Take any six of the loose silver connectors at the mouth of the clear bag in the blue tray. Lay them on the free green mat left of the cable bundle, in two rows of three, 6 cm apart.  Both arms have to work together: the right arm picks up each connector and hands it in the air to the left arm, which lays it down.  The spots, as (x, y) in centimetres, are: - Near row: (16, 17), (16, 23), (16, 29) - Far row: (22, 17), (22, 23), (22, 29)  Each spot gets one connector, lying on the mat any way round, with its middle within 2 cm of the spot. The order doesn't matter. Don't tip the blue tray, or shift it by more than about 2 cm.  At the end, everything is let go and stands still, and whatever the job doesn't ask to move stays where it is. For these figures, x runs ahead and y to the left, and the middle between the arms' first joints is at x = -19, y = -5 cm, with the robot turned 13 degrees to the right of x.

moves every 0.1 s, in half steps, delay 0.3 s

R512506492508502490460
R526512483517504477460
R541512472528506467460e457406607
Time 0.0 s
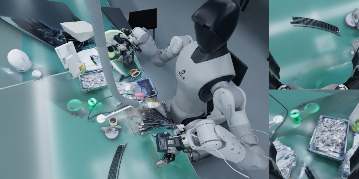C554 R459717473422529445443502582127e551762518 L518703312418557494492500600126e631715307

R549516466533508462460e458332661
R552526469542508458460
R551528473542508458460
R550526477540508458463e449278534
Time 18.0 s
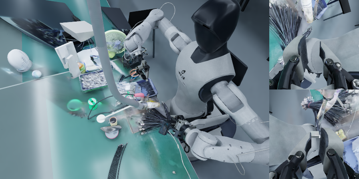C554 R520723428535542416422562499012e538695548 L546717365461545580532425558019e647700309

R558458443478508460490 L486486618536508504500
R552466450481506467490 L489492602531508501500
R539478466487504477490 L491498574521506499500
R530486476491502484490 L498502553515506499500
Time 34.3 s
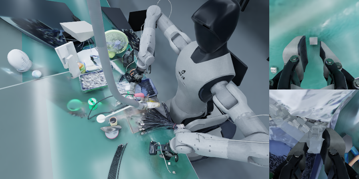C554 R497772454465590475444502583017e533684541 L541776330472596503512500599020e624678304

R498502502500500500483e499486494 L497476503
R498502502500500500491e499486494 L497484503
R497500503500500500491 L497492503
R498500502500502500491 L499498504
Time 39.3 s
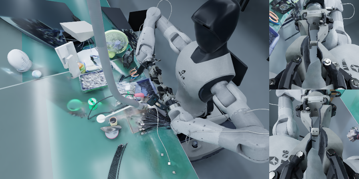C554 R538707408534500406457589484010e533688542 L536706407466500594543411516010e613669307

hold
R500500502500500500516
R500500502500500500516
R490500526500500498513 L507506471490498498491
R481500549 L515510442482498498491
R461514565516514502493 L521510408474494498491
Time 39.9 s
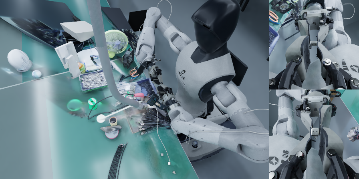C554 R538707408534499406457589484017e534689543 L536706407466501594542411516010e615670307

R449528571532524505492 L526514387468492495491
R453526561536528506494 L525514379468492497491
R457528546539530507500 L525512383467492499491
R456528539543530508500 L524522384466492498491
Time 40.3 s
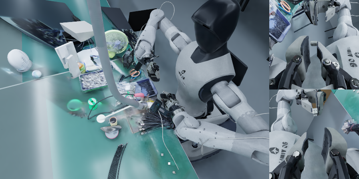C554 R533711418530509405457590495021e542698550 L541711393466519592538413531010e630679306

R452530540543530508500 L526534387462492497491
R450532540543530508500 L531552392458490495491
R450532538546530506500 L531560398458490495491
R455536535546528506500 L534568405459492493491
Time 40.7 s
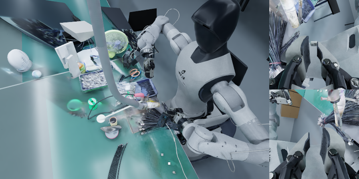C554 R524718428509540409457584532017e551711554 L547717370464544583533423555010e646706309

R456538531545530508500 L535574408457494492491e533498518
R461546526548530507500 L534578411455494492491e535492518
R469552520548528507500 L538582412455492490491
R478564516548528505500e460360440 L539580417457494490491
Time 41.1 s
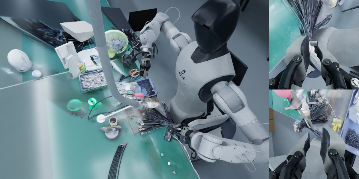C554 R514726436488567427465566566017e548702553 L554731349463569562525443578010e652712314

R487572513550528505500e465338408 L537580416457494490491e536490522
R482580506552530508500 L537580418457494490491e536480521
R479584493552530508500 L541584417455496490491
R479592477551528503500e448388275 L533582438467498493491
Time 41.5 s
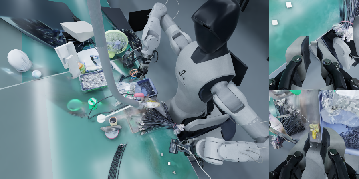C554 R508737439473586456480540590017e539679542 L561748330466587534518470594010e658712318

R475596468550526505500e474412242 L524580458477498493491
R467580484538518506500 L512570482489498495491e507470497
R471566493520510504500 L504558499e500466490
R481546502506506499500e500502438 L506544499
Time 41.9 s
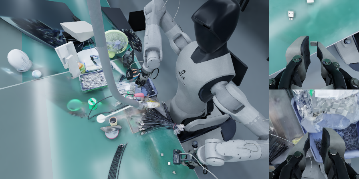C554 R505754436465594494501506600017e530655509 L567764314470595506513498599010e664710321

R488532506e510492455 L504532499
R486512507 L500516500
R491502504 L500506500
R496498501
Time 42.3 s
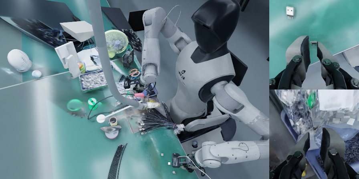C554 R501767434464593508507494600017e528651485 L568774313470595503512501599010e664706321

hold
hold
R496500501
hold
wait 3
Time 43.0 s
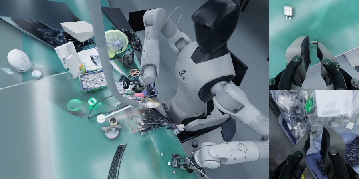C554 R500768435464593509508493599017e529651482 L568775313471596503512500599010e664706320

R496508501502504498500 L500500500500500500514
R491516502503508497500 L500500500500500500510
R491522502501508496500 L500498500500500500507
R493522503501506496500e507498469
R495518503e516492467 L500490500
R491508504 L500482500
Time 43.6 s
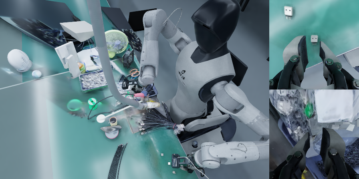C554 R499769435465593511511493599017e528651481 L568775313471596503512500599019e664706320

R493504503 L498478502
L498478502e500488498
R502502500500500500483e514492483 L498478502e500486498
R502502500500500500483e517488479 L500478500
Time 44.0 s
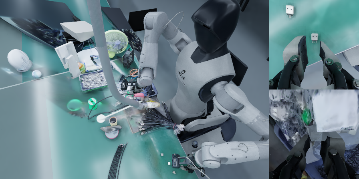C554 R498772435466593512513492599017e529651476 L569774313472596503512500599019e664706320

R500500502500500500490 L500486502
R500500502500500500490 L500494502
R502500500500500500490
hold
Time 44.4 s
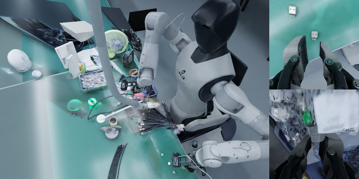C554 R497772435466593512513492599012e531650474 L568770313471596503512500599019e664705320

hold
hold
R507482497 L494480519510502502500
R513464495 L485464538520504504500
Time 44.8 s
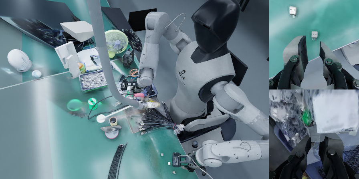C554 R497772435466593512513492599012e531650474 L568769313471596503512501599019e664705320

R520436494488490499490 L474442552527504506500
R525418497474484498490 L470428561533506507500
R525412508461478499490e557462646 L465422562533506509500
R526414512455474498490e560486669 L467424564533504509500e483478484
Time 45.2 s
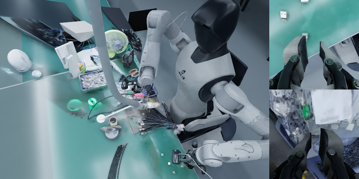C554 R499768435467594511511493599012e534647478 L567765319470594514514490598019e664705320

R527418518456474496490 L469424565533504509500e481476483
R526418512453474498490 L471428565533506507500
R525422499453474498490 L469428565535506508500
R525426491453474498490 L469426567535504508500
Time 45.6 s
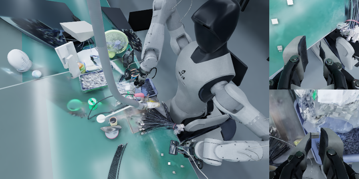C554 R505751436469593480494519598012e544643506 L561749334465585539519465592019e660703317

R524432483453474498490e529588609 L469426567535504508500
R526434475454474496490e515594589 L470428569535506508500
R532440466454472496490 L470434571535506508500
R533444464453472498490 L471436575535504508500
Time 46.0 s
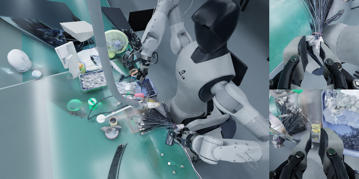C554 R510736435479581446475549584012e553655535 L555734349463570562525444579019e656700313

R538450459454474496490 L473444584536506506500
R541454454456474496490 L475450591536508506500
R548460451456472496490 L478460596536508506500
R554462451456470494490e457554500 L480466598536506506500
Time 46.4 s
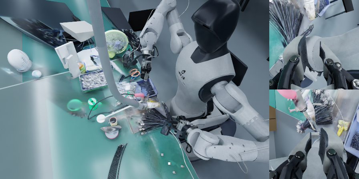C554 R517724428495559420462573556012e554672548 L548719364462548579531427560019e650697310

R553462448456472494490 L481478602534506506500
R551462448456472496490 L484486605534508506500
R543472456462476496490 L489490594530508503500
R536478461470478495490 L492494582524508501500
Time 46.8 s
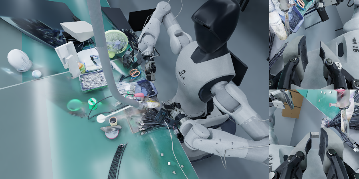C554 R528715418514530406456587521012e547682549 L543710383462524589538416539019e642691307

R523484470478484497490 L493496558516504502500
R515492479486490499490e465500472 L497502540510504500500
R506498491494496499490e482506488 L499502520506502499500
L502504509
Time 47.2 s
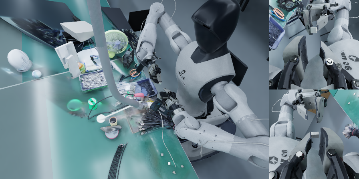C554 R536708410531504405457589490012e537680542 L539706400465504594543412520019e628684304

hold
hold
hold
hold
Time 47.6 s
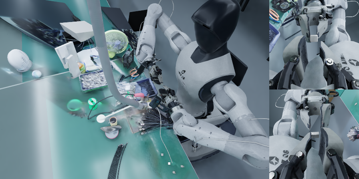C554 R538707408534500406457589485012e533680540 L539706404466501594543411516019e623683303

hold
L501504513
L503508523
L503508523
L498504516
L498502508500500500481
L500500502500500500481
L498500500500500500490
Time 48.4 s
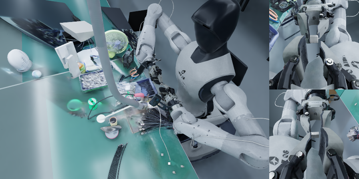C554 R538707408534500406457589485012e533680540 L539707407466500594543411516019e620682303

L498500500498500500490e498490502
L500500500498500500490
hold
hold
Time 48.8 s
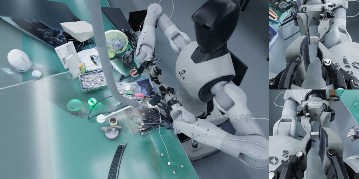C554 R538707408534500406457589485012e533680540 L539708408466500594543411516012e619681303

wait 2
R500500500500500500515
R500500500500500500515
R490500524500500500512 L504504474492500498490
R483500547 L510506449486498497490
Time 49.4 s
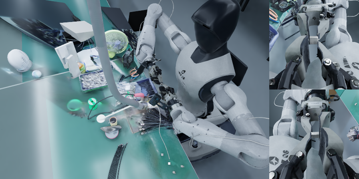C554 R538707408534500406457589485012e534680540 L539707408466501594543411516012e620681304

R463512563514512501492 L509506416478494497490
R454524569530524503492 L513510398472494496490
R456522558536528504494e573690547 L511508390472492498490
R462516541536530504500e541654511 L510508392471492500490
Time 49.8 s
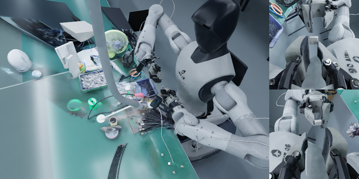C554 R535708414533503406457590488024e538687545 L541710402467510594540412523012e627683304

R455516535538530506500 L514520394466492498490
R449520536539530507500 L515528397464490496490
R449528536544530506500 L516538403462490496490
R451528536546530506500 L517548407460492495490
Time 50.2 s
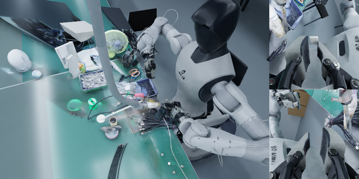C554 R526716425513531406457588523017e550712553 L546714381465531588536417543012e643693307

R458530533546530506500 L519558414458492495490
R460532532546532506500 L520564420458492495490e522526513
R467540529546530506500 L524570430459492493490
R471546526546528504500e480380461 L524572438459494493490
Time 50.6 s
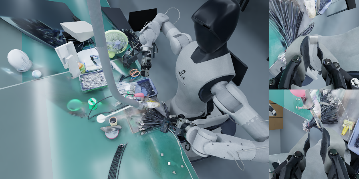C554 R516722433492559420464574558017e549703553 L550724362463557573529432567012e651699310

R480556524549530503500 L524576440459494491490
R485560523548530505500 L524576438459494491490
R493570523548528505500 L526578438459494491490
R499578524549528503500e473376375 L528578441459494491490
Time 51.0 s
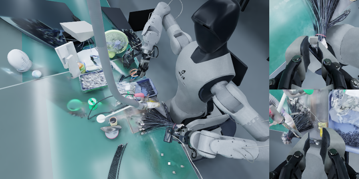C554 R509730438475581446480550584017e546680547 L554740347464579550522455587012e655702313

R493582515549528503500e478370327 L529582445461496491490
R480582508550530505500 L528584447461496491490
R475588501550530505500 L520578466475496492490e502480498
R474592496548528505500 L514568485487498493490e494482492
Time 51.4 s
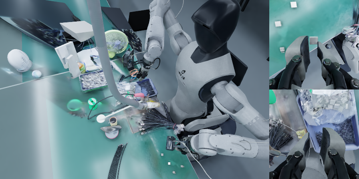C554 R508744442465592482500519598017e539657525 L559755333467592520515484598012e658703315

R475580501532520503500e495504323 L508558492495500495490
R476566505518510502500e499516387 L502550498
R478542514510506500500 L500538498
R487532511 L502528498
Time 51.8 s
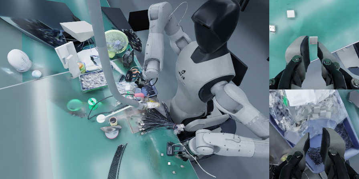C554 R504761442463591519520488597017e535645486 L562770326470595503513500599012e658700315

R492516506 L501514496
R497506503e507498489 L501506496
Re510494490 L500500498e503508503
R494498501 Le503508503
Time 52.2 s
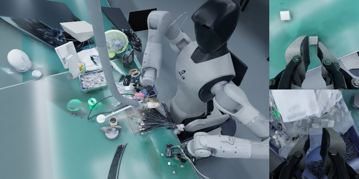C554 R501769444464590526524482596017e534648473 L562776326471596504513500599012e656699314

R496498501
hold
hold
hold
